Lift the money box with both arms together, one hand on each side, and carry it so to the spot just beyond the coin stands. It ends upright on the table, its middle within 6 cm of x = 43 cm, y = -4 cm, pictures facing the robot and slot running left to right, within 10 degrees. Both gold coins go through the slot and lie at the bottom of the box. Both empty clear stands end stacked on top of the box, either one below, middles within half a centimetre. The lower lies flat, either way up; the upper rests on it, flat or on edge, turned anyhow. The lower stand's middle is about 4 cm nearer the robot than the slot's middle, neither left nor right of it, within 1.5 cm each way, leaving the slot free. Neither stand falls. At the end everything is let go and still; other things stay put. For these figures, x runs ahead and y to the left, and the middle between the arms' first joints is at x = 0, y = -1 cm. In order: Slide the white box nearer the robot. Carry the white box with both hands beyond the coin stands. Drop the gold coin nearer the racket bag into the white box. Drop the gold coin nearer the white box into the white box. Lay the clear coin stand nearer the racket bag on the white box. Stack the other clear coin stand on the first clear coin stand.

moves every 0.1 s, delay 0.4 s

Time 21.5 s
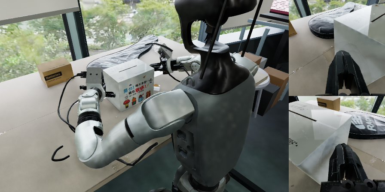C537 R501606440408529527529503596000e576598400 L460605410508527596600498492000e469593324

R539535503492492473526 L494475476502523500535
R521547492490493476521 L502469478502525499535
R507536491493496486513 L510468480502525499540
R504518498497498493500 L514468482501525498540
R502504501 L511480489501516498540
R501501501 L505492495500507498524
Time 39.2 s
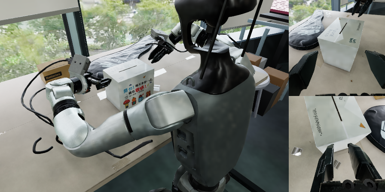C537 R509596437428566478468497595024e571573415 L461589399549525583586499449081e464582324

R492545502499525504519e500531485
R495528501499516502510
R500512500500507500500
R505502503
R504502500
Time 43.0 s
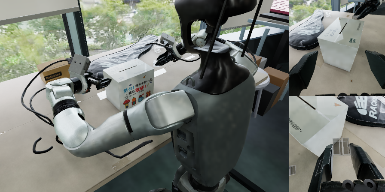C537 R511598440421560512515500599027e580577411 L461589399549525583586499449081e464582324

R459506458500495498490
R474512473501498498490
R486517486
R496513497e502502499
R497505498e503498501
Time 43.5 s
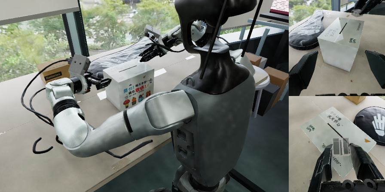C537 R493588423419559501504503600027e565576415 L461589399549525583586499449081e464582324

R499500498
R498498498
R498498499
R498498500
hold
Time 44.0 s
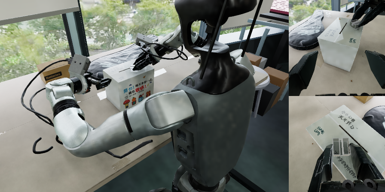C537 R489593418421561501503502600027e559580414 L461589399549525583586499449081e464582324

hold
hold
hold
R500504498
R501509496
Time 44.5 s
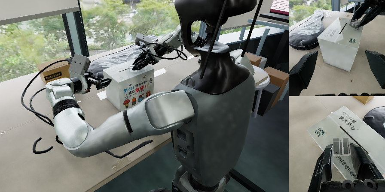C537 R488593418420560501503502600027e559580414 L461589399549525583586499449081e464582324

R501511497
R501510498
R500505499e505499501
R500503500e504497501
R501502500500500500514
R500501499499499500513
R501501500500500499509
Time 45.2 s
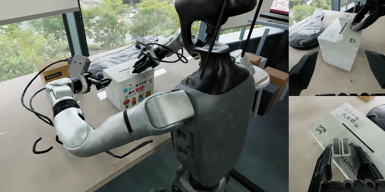C537 R488596417420560500502503600027e560581414 L461589399549525583586499449081e464582324

R501502501
hold
hold
R500492500500500500506
R500484500500500500506
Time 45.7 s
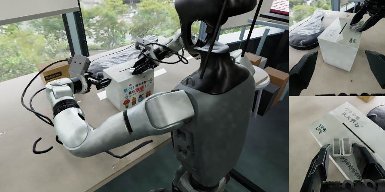C537 R488596417420560500502502600038e561580414 L461589399549525583586499449081e464582324

R503473500499500500508
R506467500499500500505
R523486488499499500500e518490503
R538507476499498499500e540503497
R545524465499495500500
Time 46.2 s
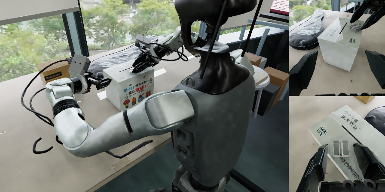C537 R488593417420560501502502600045e561579414 L461589399549525583586499449081e464582324

R540524460499492502500
R535532470501493503500
R530537478502494503500e547524468
R525544490504496504500e546519462
R521546493505495504500
